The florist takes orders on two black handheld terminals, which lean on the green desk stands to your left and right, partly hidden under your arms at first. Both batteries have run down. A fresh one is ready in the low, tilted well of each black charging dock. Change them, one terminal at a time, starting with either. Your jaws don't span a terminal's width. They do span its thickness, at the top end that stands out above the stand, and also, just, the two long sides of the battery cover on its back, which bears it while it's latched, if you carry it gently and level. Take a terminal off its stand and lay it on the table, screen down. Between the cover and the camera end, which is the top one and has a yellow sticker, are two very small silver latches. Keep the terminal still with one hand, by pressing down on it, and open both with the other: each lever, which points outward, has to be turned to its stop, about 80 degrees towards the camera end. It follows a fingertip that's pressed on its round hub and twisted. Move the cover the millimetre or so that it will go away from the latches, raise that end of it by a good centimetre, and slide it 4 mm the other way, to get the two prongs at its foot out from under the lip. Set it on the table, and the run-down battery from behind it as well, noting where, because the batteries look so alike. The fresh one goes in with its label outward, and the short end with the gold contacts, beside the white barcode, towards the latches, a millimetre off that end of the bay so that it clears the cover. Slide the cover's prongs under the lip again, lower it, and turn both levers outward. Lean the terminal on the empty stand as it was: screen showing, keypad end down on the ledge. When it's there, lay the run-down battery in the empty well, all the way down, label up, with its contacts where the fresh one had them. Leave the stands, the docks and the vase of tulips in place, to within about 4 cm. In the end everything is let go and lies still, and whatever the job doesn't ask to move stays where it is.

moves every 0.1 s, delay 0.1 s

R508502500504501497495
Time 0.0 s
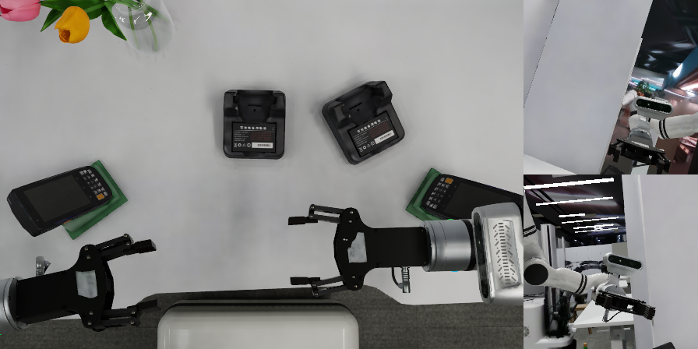C584 R510652242400502496496505600061e574628203 L473647236598496521519466408061e417628178

R516504500507501495495
R535510500515502488500
R552515501522504481500
R561518500525503479500e533497476
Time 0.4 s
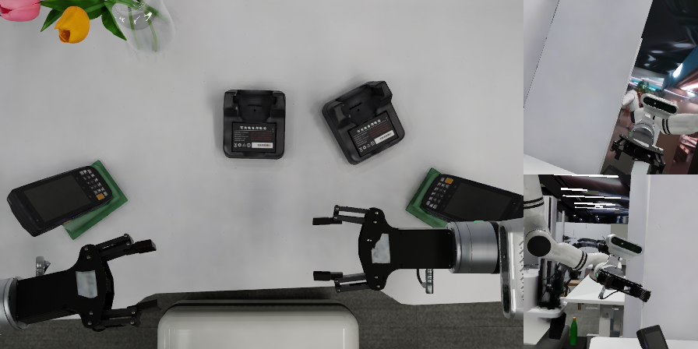C584 R520655243401515500498488599057e577628200 L473647236598496521519466408061e417628178

R562518500525502478500e536493476
R567518503525501476500
R569519501525498474500
R567519501522496473500
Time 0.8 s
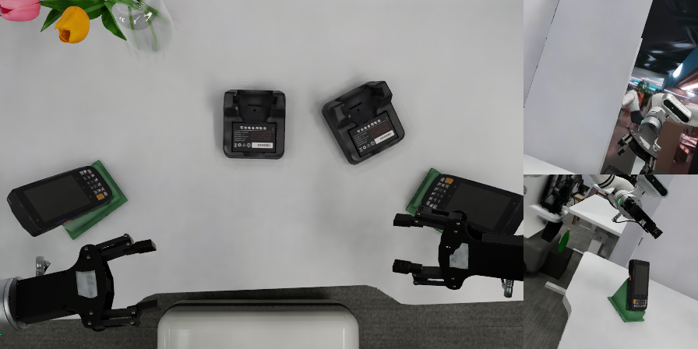C584 R545663245410542512489451586057e590625192 L473647236598496521519466408061e417628178

R564517501520496474500
R563516501519494474500e525486481
R564517500518492474500e523485480
R564515500517491474500
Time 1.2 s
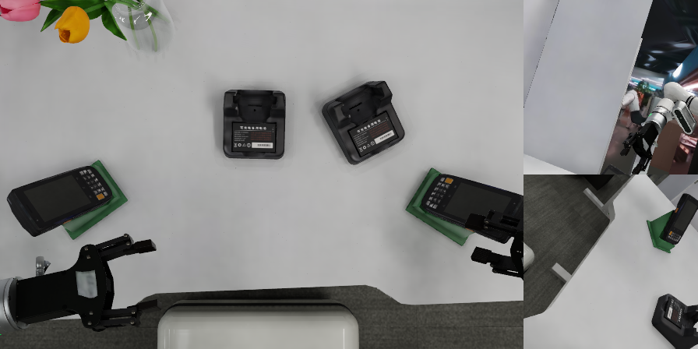C584 R575671247431569524455434560057e600620185 L473647236598496521519466408061e417628178

R562516500515491474500
R543511500510494481500
R527506499505497488500
R512503499502498495500
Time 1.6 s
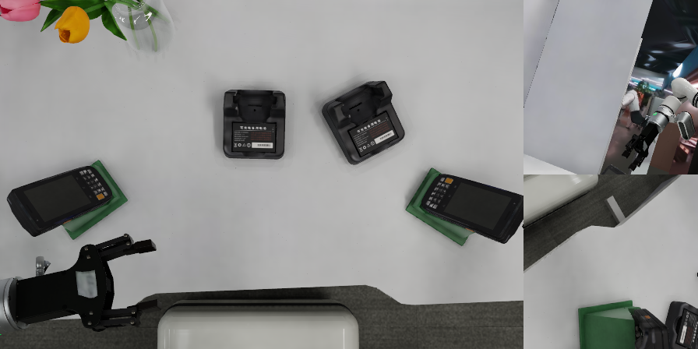C584 R592675247448580531434440544057e605617180 L473647236598496521519466408061e417628178

R504501499
hold
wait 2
R498502502
R496505504
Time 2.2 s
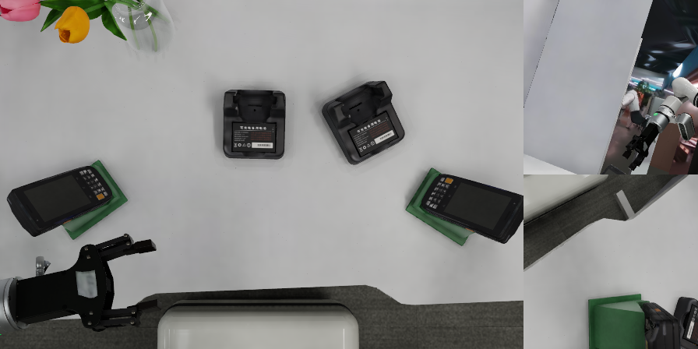C584 R594676247450581531432441543057e605617180 L473647236598496521519466408061e417628178

R491510508
R487514511500501501500
R486516511
R486516510
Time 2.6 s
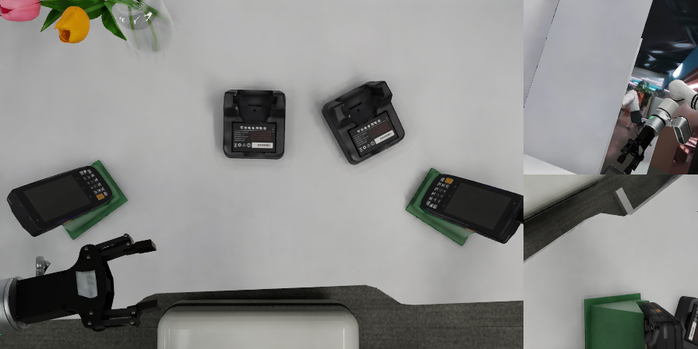C584 R591680250450581532432441544057e603619181 L473647236598496521519466408061e417628178

R488514508
R490513506
R493510504
R495506503
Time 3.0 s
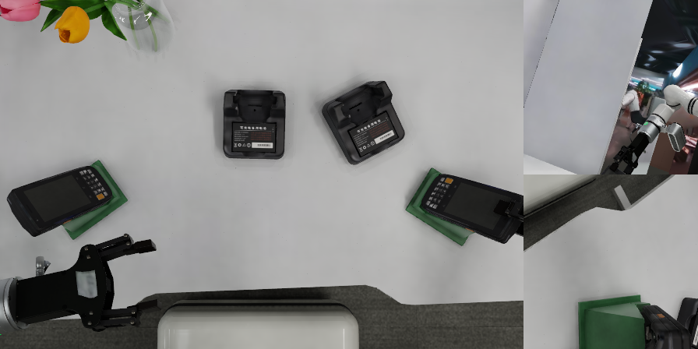C584 R587686253450581532432441544057e600621183 L473647236598496521519466408061e417628178

R497503502500500500460
R498501500500500500460
R499500500500500500460
R499500500500500501469
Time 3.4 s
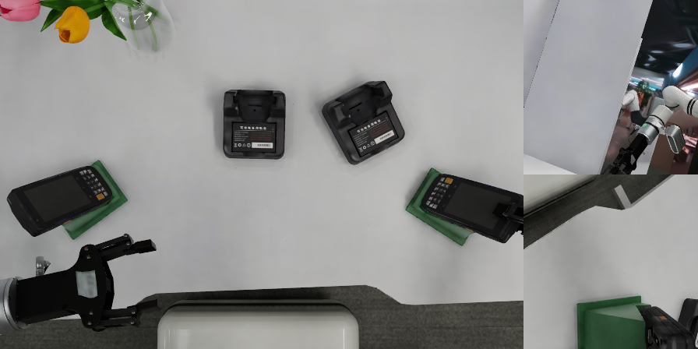C584 R586687253450581532432441544032e599621183 L473647236598496521519466408061e417628178

R499500500500500501468
R499500500500500500468
hold
hold
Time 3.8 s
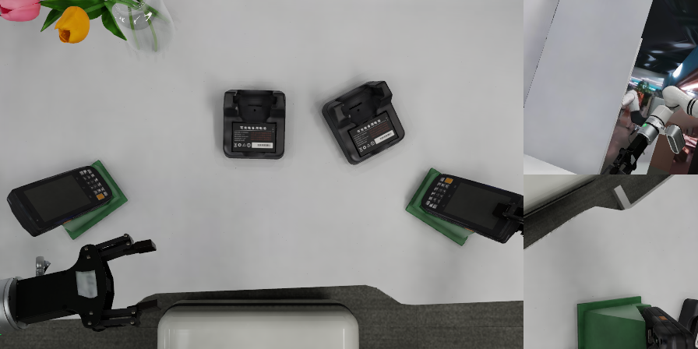C584 R586687253450581532432441544033e599621183 L473647236598496521519466408061e417628178

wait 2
R501498500 L504506501498500506500
R502495499 L508512502495501512500
R504489497 L516526504490501524500
R507485497 L522536506487501535500
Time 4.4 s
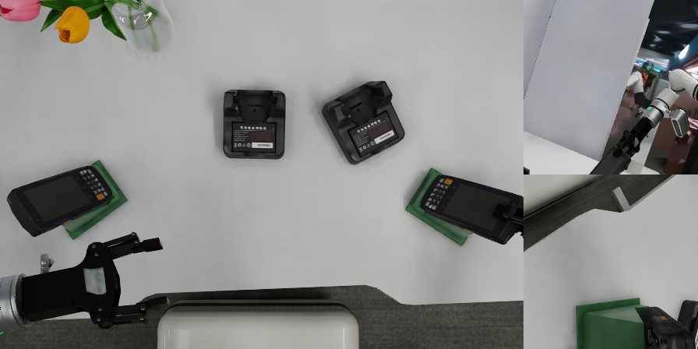C584 R586686253449580531433441544032e600621183 L475651236597511519522462410061e418629176

R506480498501499499490 L525541508486500541500
R503476499502498499490 L525545509486499545500
R495480500506491498490 L524540510489500543500e504490556
R488486499509484497490 L522535511491500540500e519485572
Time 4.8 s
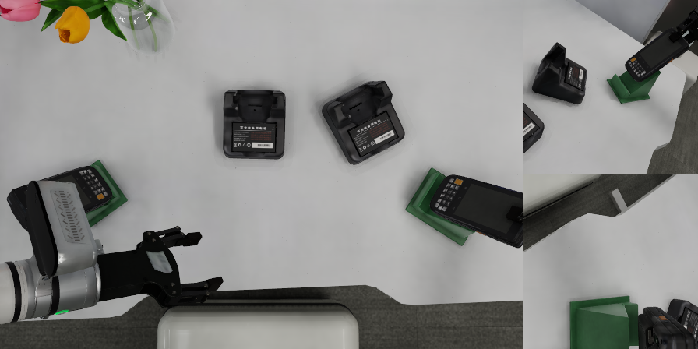C584 R586677252448580532429440537032e602620182 L487671239567574506551460424061e420627185

R479495498514475495490 L515524509495501529500
R473501498519468493490 L513513506498502518500
R470504497521467495490 L505507502499501509500
R469504498522467495490 L503500500
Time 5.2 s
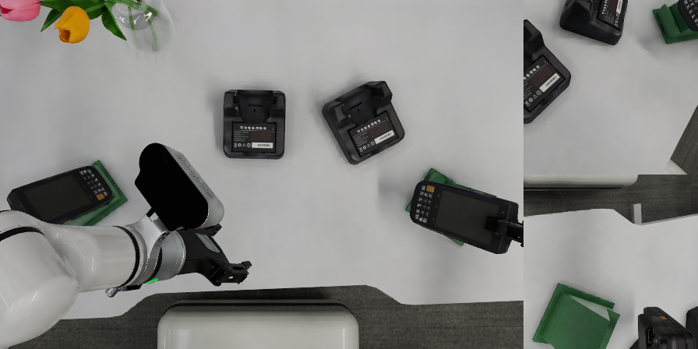C584 R575676250441576528420443485032e601621182 L492678242543591501561472426061e426623203

R471505498521470496490 L499500500e492495504
R471504498521471497490 Le491494505
R471504499523470497490
R469503499525469497490
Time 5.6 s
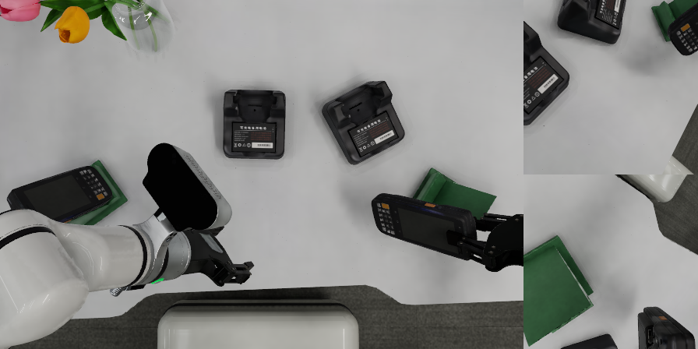C584 R563679248433571522437461432032e598623182 L492678242542591501561472426061e425622205

R468503499526470497490
R468503499526470498490
R469503499526472499490
R470503499525474500490 Le493495503
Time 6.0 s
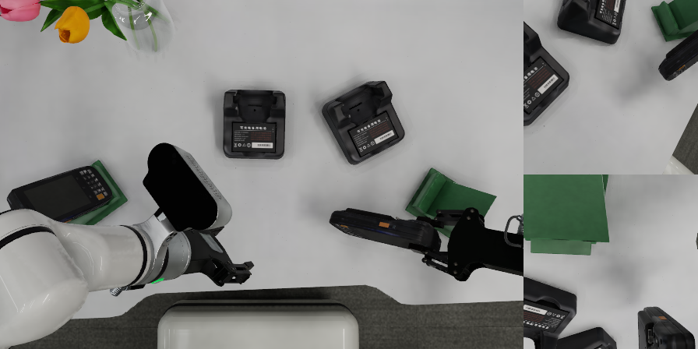C584 R552681247426566517471493405032e595624183 L492678241542591500561472426061e425622205

R469503498527474500490 Le493495503
R468503499529473500490
R468503498529474501490
R468503498530474502490
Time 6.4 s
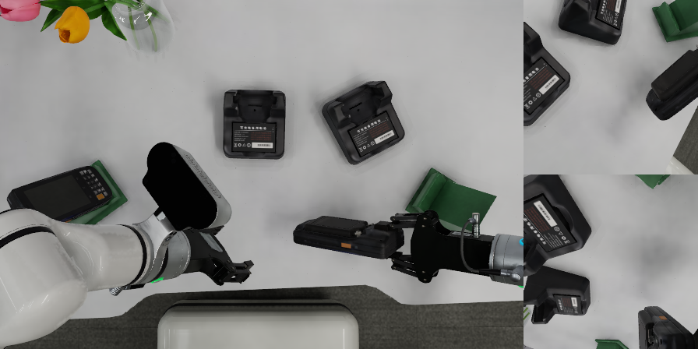C584 R540683245420559512511535407032e591626185 L492678242542591501561472426061e423621206

R469503499530476502490
R470502499528478502490
R469502498530478503490
R468503498532477504490
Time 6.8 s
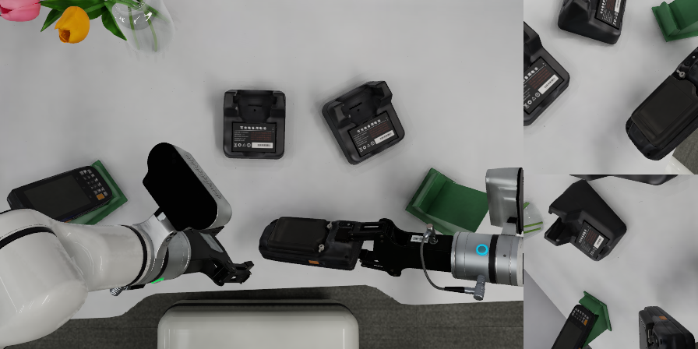C584 R526685243414550506541576449032e586628189 L492678242542591500561472426061e423621206

R469503498529479504490
R472502499527482504490
R479500500520487503490 Le495497502
R485500500513491502490 Le495496502
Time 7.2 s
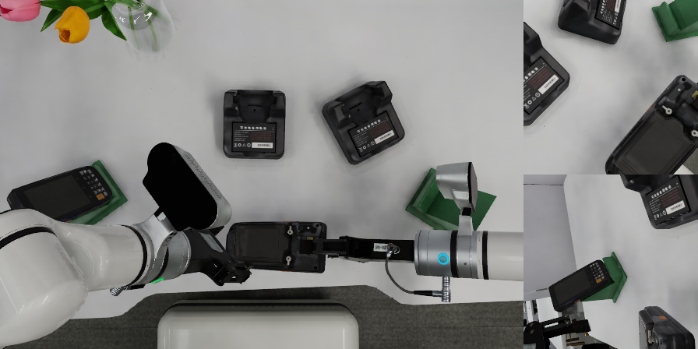C584 R516687242410544501544589490032e582629193 L492678241542591500561472426061e423620206

R492499501507496502490
R497498500
R500498501
hold
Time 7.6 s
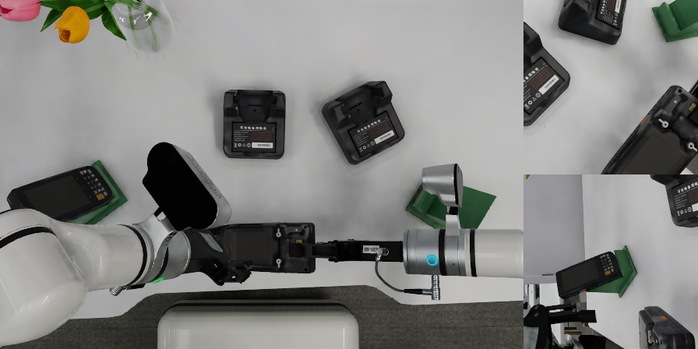C584 R514687242409542500542591500032e581629195 L492678242542591500561472426061e422620207

hold
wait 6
L502504500503508499500
L503507500507516499500
L504511501512525500500
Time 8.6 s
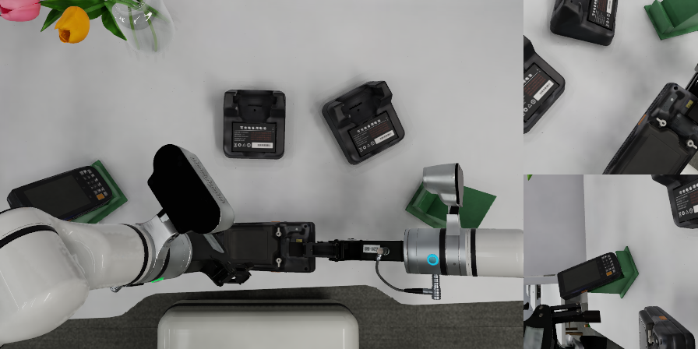C584 R514686242409542500542591500032e581629195 L493679242543591500554475420061e422619207

L505514502516534500500
L506514502515533500500
L506514502513529500500
L505510501508517500500
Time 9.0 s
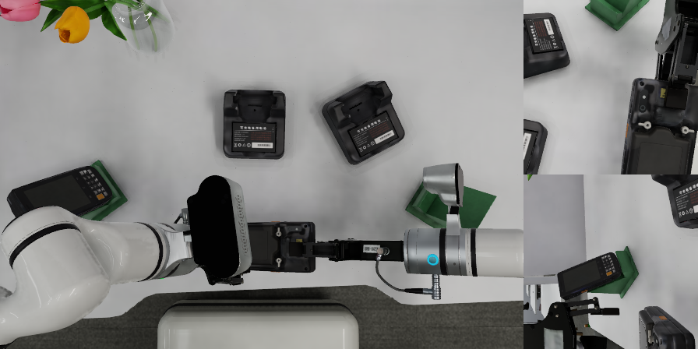C584 R514686242409542500542591500032e581629195 L495685242542591500510495401061e421618208

L503507501503505500500
L502505501
L502503499
L501501499
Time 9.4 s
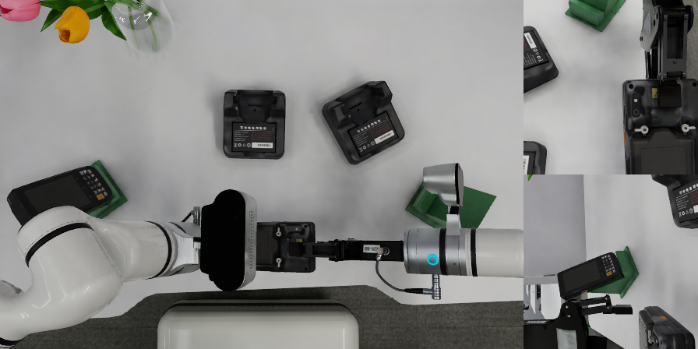C584 R514686242409542500542591500032e581629195 L496688243541591500501500400061e422618209

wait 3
L501502499
L502503499
L502504498
L502505499
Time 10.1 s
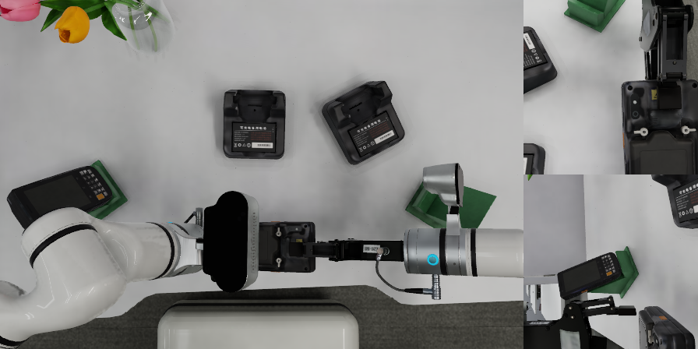C584 R514686242409542500542591500032e581629195 L496689242541591500500500400061e422618208

L502504499
L502503499
L501503499
L501503500
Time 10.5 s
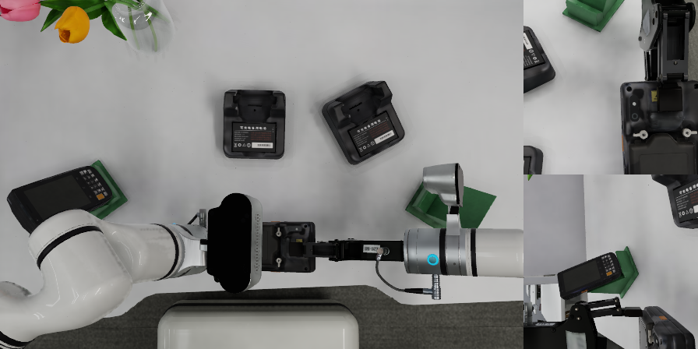C584 R514686242409542500542591500032e581629195 L497690242541591500500500400061e423619208

L501503500
L502503500
L502504500
L502503500
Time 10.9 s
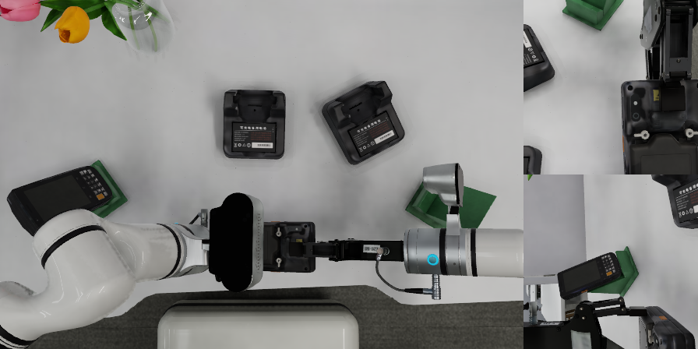C584 R514686242409542500542591500032e581629195 L498692242541591500501500400061e424619208

L502502499
L501502500
L501503500
L501502500
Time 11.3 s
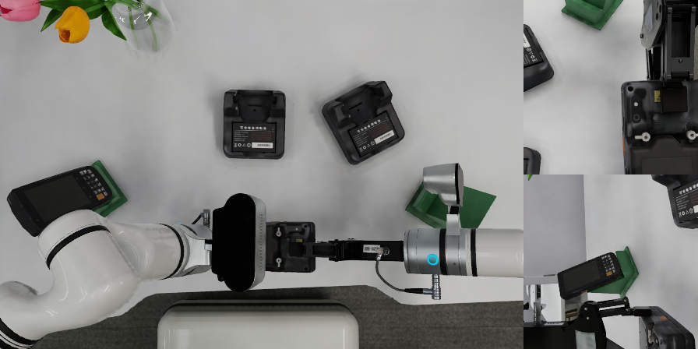C584 R514686242409542500542591500032e581629195 L498693242541591500501500400061e424620208

L502502499
L501502500
L501502500e498497503
L500500500
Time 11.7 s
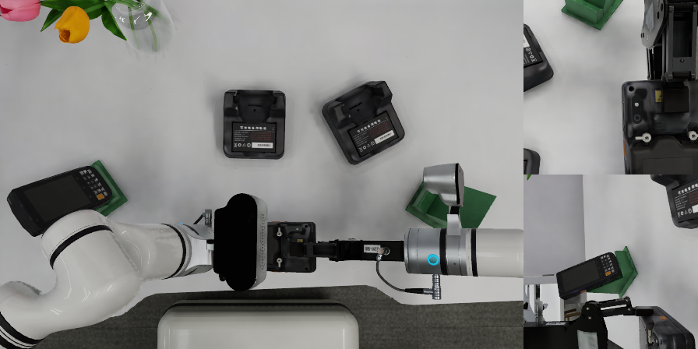C584 R514687242409542500542591500032e581629195 L499693242542591500500500400061e424620208

R498498500 L500500500
hold
L500500500
L499499500
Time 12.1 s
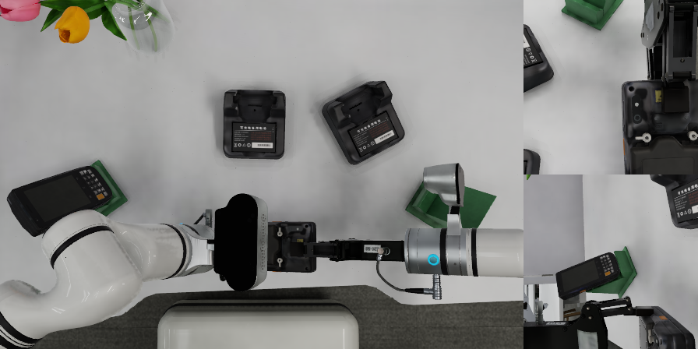C584 R514687242409543500543591501032e581629195 L499693242542591500500500400061e424619208

L499498499
L499498500
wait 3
L500498500
L500498500500500500460
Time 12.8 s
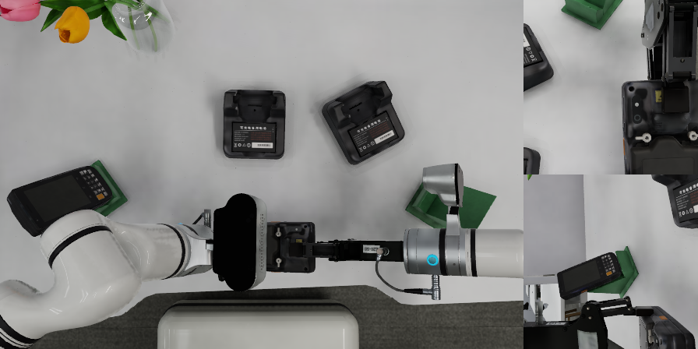C584 R514686242409542500542591500032e581629195 L498693242541591500500500400061e424619209

L500499500500500500460
L500500499500500500460
L500500499500500500460
L500500500500500500460
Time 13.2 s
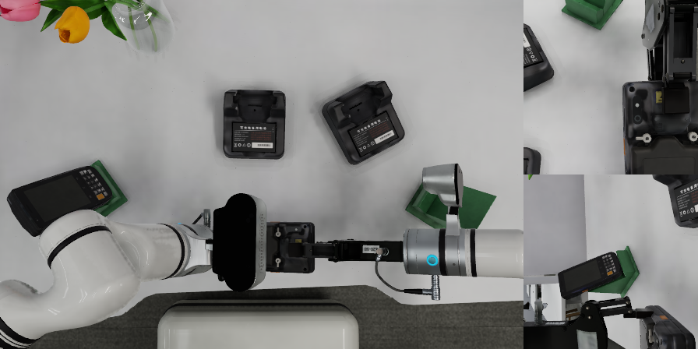C584 R514686242409542500542591500032e581629195 L498692242541591500500500400054e423619209

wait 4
R501501500500500499524
R501501500500500499524
R501502500499500500520
R502504498499500499505
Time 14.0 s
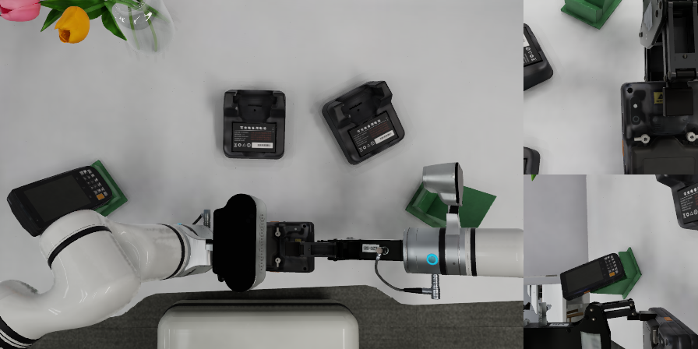C584 R513686242409541500541591500053e581629195 L498692242541591500500500400054e423619209

R501501499
R501502499
R501502499
hold
